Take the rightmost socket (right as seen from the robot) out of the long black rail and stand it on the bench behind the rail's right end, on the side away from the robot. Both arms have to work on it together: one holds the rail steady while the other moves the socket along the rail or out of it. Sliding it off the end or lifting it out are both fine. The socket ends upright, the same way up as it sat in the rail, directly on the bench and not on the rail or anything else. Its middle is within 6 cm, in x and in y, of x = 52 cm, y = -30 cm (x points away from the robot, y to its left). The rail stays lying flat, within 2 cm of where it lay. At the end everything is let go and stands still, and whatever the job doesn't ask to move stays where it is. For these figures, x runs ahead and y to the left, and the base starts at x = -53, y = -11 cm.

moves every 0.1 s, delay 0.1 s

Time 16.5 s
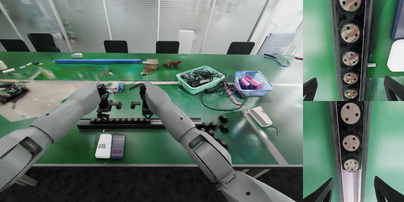C541 R491653391501600501500499600058e543610296 L425654390501600500501500400089e393594286 E500542

L501502499
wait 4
R499505500 L500509501
R499510500 L500517504
R499515499 L502525502
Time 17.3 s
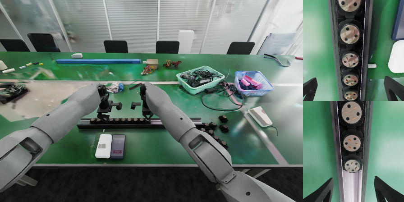C541 R491655391501600501500499600058e543610296 L425656390501600501500501400089e394595286 E500542

R498515499e508499503 L502528500
R498512500e510496505 L501523499
R503507502 L500518499
R508501508 L499513500
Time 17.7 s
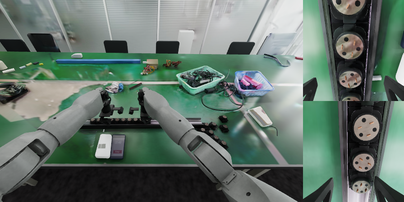C541 R488662389500600499498501600058e544610296 L425666390501600500500500400089e397598286 E500542

R504503505 L500512500e503499503
R501504502e508496505 L500510501e503498503
R501503502e509495506 L500507501
R505499505 L499502502
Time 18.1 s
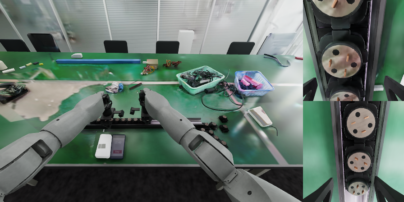C541 R488665388500600498498502600058e545610297 L425671389500600499500499400089e397598287 E500542

R506498508 L499503502
R503501504 L500505502
R501502502 L500506501
R501501502500500500494e506497504 L501503501499500500494
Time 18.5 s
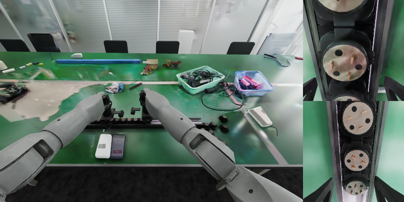C541 R490665390501600500499500600058e546609298 L425672390500600500500500400089e398599287 E500542

R500499502501500501494e507496504 L500502500499500500494
R503497504501500500488 L500500501500500500488
R505496505501501500488 L500499501500500500488
R503497504501501500488 L500499501500500500488
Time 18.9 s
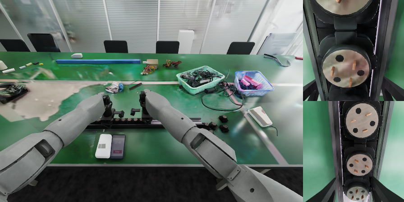C541 R490665390500600500499500600041e547609298 L425673390500600500500500400073e399599287 E500542

R500498501501500500488 L500498501500500500488
R500500500500500500488 L500499501500500500488
R501500500500500500488 L500500500500500500488
R500500500500500500494 L500500500500500500494
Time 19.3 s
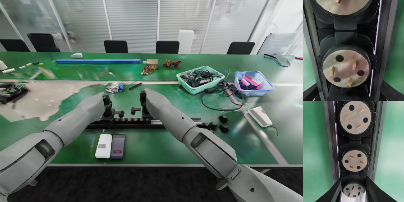C541 R490665390500600500499500600033e548608298 L425673390500600500500500400065e399599287 E500542

R500500500500500500494 L500500500500500500494
R500500500500500500494 L500500500500500500494
R500500500500500500504 L500500500500500500504
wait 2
R506499500
R512499500
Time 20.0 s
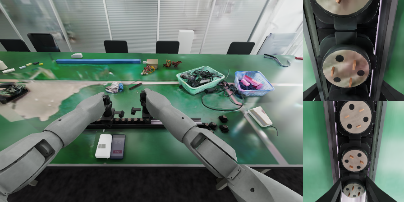C541 R490665390500600500499500600033e549609298 L425673390500600500500500400065e399599287 E500542

R523498501
R530497500
R535492501e537501503
R538488501e541497504
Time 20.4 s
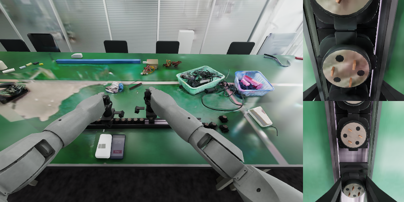C541 R497663390499600501499499600033e555609299 L425673390500600500500500400065e399599287 E500542

R533489502
R535489504
R534492506
R535491506
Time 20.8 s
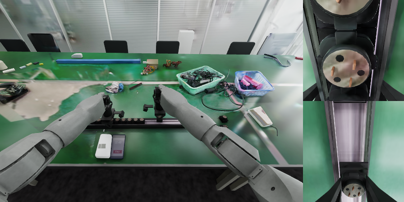C541 R511659391500600501500499600033e568609299 L426673390500600500500500400065e399599287 E500542

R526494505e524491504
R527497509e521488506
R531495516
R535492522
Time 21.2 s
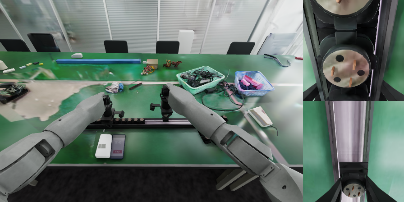C541 R521658393500600499499501600030e576606300 L426673390500600500500500400065e399599287 E500542

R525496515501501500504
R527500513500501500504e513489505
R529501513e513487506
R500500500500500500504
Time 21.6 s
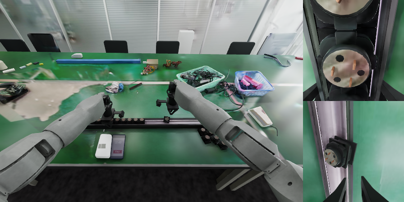C541 R531656399499600499499501600020e580603302 L426673390500600500500500400065e399599287 E500542

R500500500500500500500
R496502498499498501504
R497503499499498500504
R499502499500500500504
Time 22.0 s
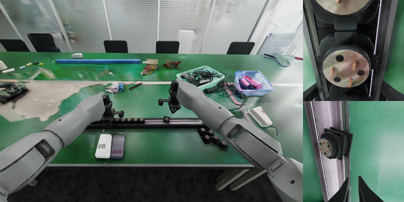C541 R533656400499600500499500600010e581601303 L425673390500600499500499400065e399599287 E500542

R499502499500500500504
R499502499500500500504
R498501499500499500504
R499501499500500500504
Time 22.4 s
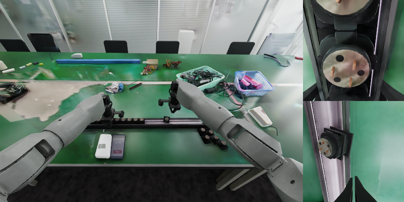C541 R533656400499600500499500600003e581601303 L425673390500600499500499400065e399599287 E500542

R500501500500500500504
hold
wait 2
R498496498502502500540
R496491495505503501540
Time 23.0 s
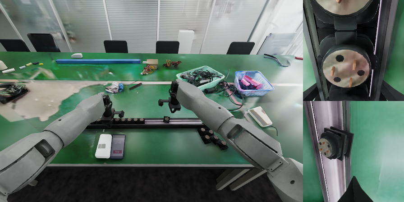C541 R533656400499600500499500600006e582602302 L425673390500600499500499400065e399599287 E500542

R490490488509505501540
R491491484512507501523
R495498486507504501511e521508489
R495502486506503501500e516507490
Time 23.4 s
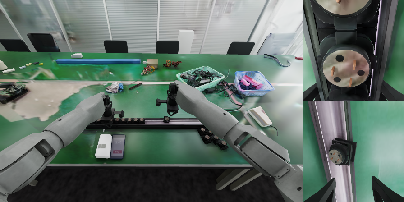C541 R527653394497599513506488599053e588606298 L425673390500600499500499400065e399599287 E500542

R496500490507505500500
R493496490508504501500
R494500492505503500500
R495503492504502500500
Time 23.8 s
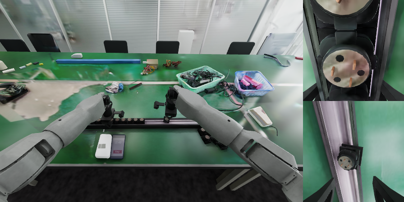C541 R524651390498598522512478597054e592609294 L425673390500600499500499400065e399599287 E500542

R498503495504502500500
R497503494503502500500
R497503494503502500500e495515489
R498501497503502500500e493515490
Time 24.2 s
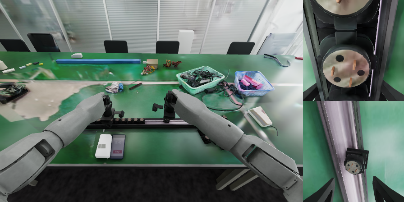C541 R524653389499596526514474596054e592612291 L425673390500600499500499400065e399599287 E500542

R496506496502502501500
R492509494
R495504498
Re496505497
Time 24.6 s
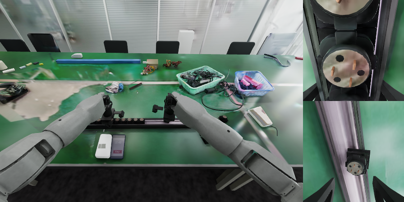C541 R523655387499596528516472595054e591616288 L425673390500600499500499400065e399599287 E500542

Re496504497
R498498500
R498500499
R498501499
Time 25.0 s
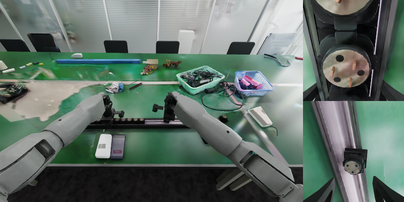C541 R523654389499595530517471594054e590617288 L425673390500600499500499400065e399599287 E500542

hold
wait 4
R500504501
R500508502
R499512503501500500500
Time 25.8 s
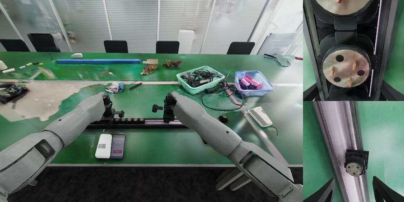C541 R523655388499596529516471594054e589618288 L425673390500600499500499400065e399599287 E500542

R500513504e486514491
R500511503e485514491
R497511500
R497511499
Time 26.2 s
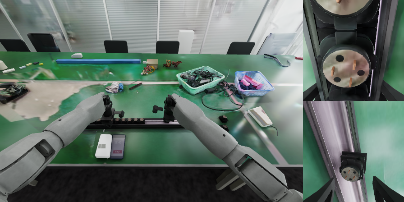C541 R523659390499595530517470594054e585621285 L425673390500600499500499400065e399599287 E500542

R500508502
R501506503e489509493
R500506502e486511492
R497508500
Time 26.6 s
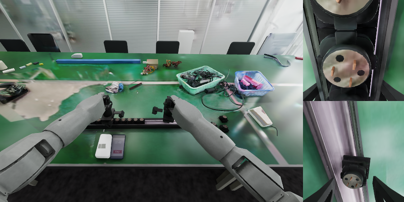C541 R524661391499595531517469594054e583623284 L425673390500600499500499400065e399599287 E500542

R496507497499500501494
R500502500500500501494
R501500501501500500488
R502499501501501500488
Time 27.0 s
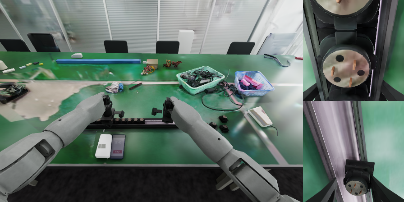C541 R522663390498595530516470594044e580625283 L425673390500600499500499400065e399599287 E500542

R502500501500501500488
R502501500499500500488
R501501500500500500488
R501501500500501500488
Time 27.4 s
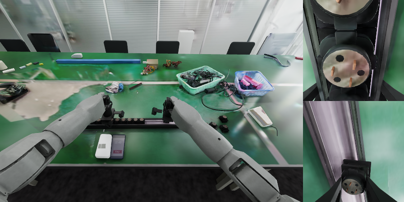C541 R522662391498595531516470594033e580625283 L425673390500600499500499400065e399599287 E500542

R501501500500500500494
R501501500500500500494
R501500500500500500494
R500500500500500500504
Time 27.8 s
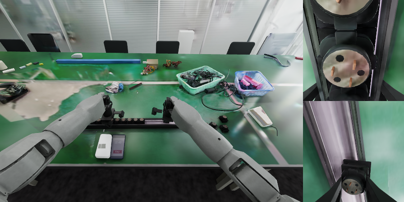C541 R522662391498595531516470594033e580625283 L425673390500600499500499400065e399599287 E500542

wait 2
R500497500
R500495500
R500489500
R500484500e496500501
R513481507499499499500e500495505
R525481514497498499500
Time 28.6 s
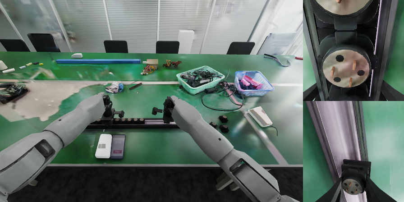C541 R524660390499596529517472595033e581624283 L425673390500600499500499400065e399599287 E500542

R523483513497497500500
R531486517497498499500
R536491517496498499500
R533493515496498499500
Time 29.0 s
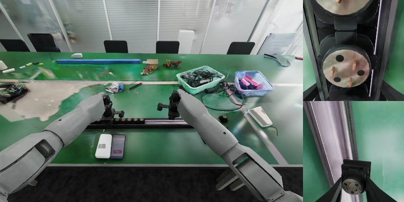C541 R534657394498598521512479597033e583620287 L426673390500600499500499400065e399599287 E500542

R533493516497498499500
R534495516496498499500
R531495515497498499500e513481513
R533495516497498499500e514479514
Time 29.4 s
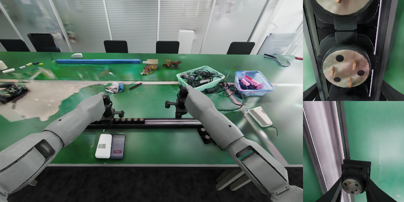C541 R546657399497599514509486599033e587615291 L426673390500600499500499400065e399599287 E500542

R538496518496498498500
R534496517497498498500
R531498516497498499500
R531501516496498499500
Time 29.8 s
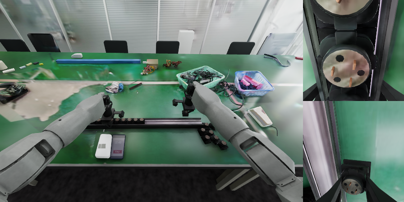C541 R558658403499600509505491599033e590609295 L426673390500600499500499400065e399599287 E500542

R530502514496498499500
R528502515497498499500e499478515
R525505515497497500500e494477517
R527504516497498499500
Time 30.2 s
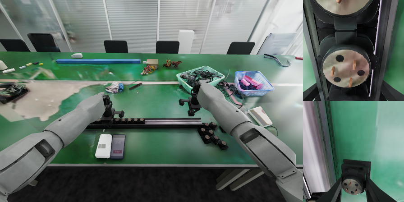C541 R571663407500600501500499600033e589603300 L426673390500600499500499400065e399599287 E500542

R522505514
R512506511
R506506508
R504505507
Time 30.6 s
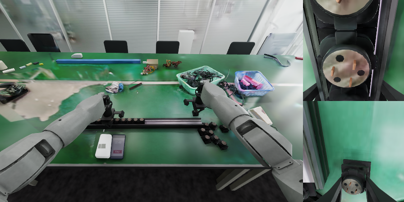C541 R579667411501600500500500600033e586598304 L426673390500600499500499400065e399599287 E500542

R503502505
R501499505
R500500505
R499501505
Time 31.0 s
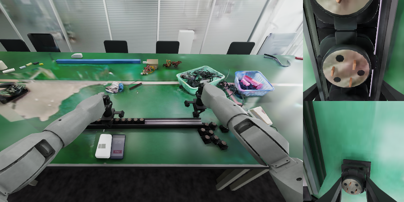C541 R581669411500600499501501600033e583597305 L426673390500600499500499400065e399599287 E500542

R499503504
R499503505
R499502505
R499505505
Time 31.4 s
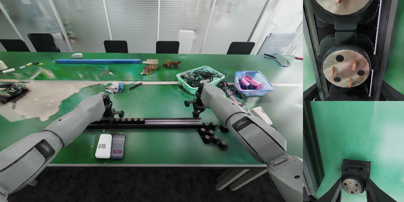C541 R581670412500600498501502600033e582596306 L426673390500600499500499400065e399599287 E500542

R499504505
R499504505
R498504505
R498503505
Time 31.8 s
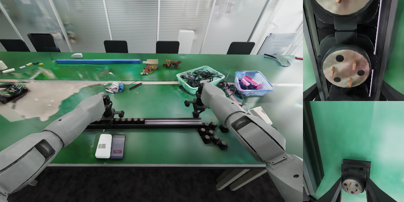C541 R581670412500600498501502600033e581595306 L426673390500600499500499400065e399599287 E500542

R498503504
R498503504
R498503504
R498503504
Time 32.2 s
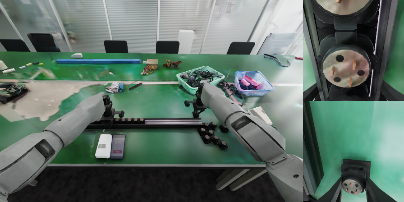C541 R581670412501600498500502600033e581595306 L426673390500600499500499400065e399599287 E500542

R499503504
R498503504
R499503504
R498503504
R499503504
R499503504502499500522 L500500500500500500525
R498503504502499500522 L500500500500500500525
R498502501500500500515 L500500500500500499517
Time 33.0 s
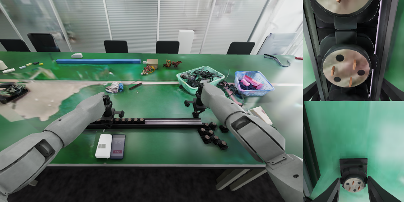C541 R582671413501600500500500600045e581595306 L425673390500600500500500400079e399599287 E500542

R497498501
R499497502
R501498501
R501498501
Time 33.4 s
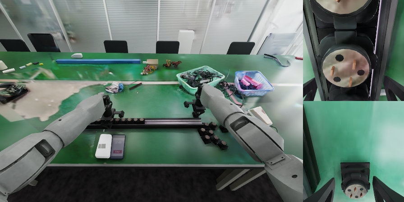C541 R581672412501600500500500600053e581596306 L425673390500600499499499400088e399599287 E500542

R500489501 L500488500
R500479501 L500476500
R500464501 L501459501
R505456499 L499446504
R507459496 L498448501
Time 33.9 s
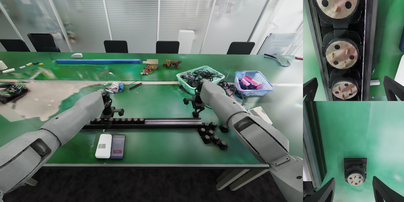C541 R579659412500600499499501600053e586596305 L426661389500600498499498400088e395595287 E500542

R506467494 L498457496
R505484495 L499478495
R503497497 L499494497
R503503498 L500502498
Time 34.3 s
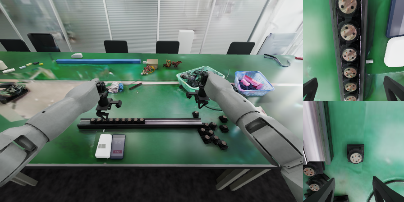C541 R580650411501600501499499600053e592595303 L425649389501600500499501400088e391591286 E500542

R501503498 L501502499
L501502499
L501502499
hold
hold
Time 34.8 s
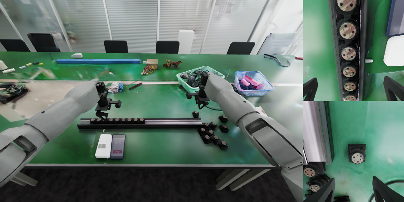C541 R580651411501600500500500600053e592596303 L425649389501600500499500400088e391591286 E500542

hold
hold
hold
hold
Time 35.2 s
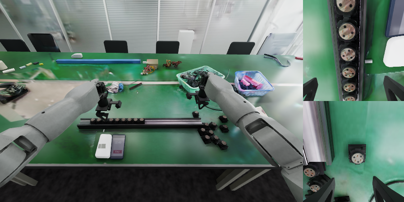C541 R580651411501600500500500600053e592596303 L425649389501600500499500400088e391591286 E500542

hold
hold
hold
hold
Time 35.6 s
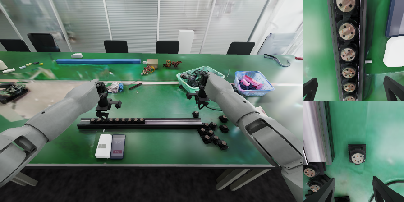C541 R580651411501600500500500600053e592596303 L425649389501600500499500400088e391591286 E500542

hold
hold
hold
hold
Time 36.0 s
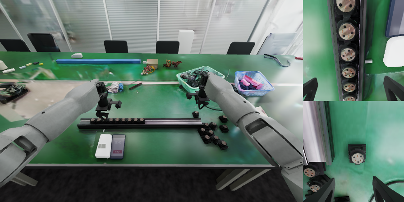C541 R580651411501600500500500600053e592596303 L425649389501600500499500400088e391591286 E500542

done
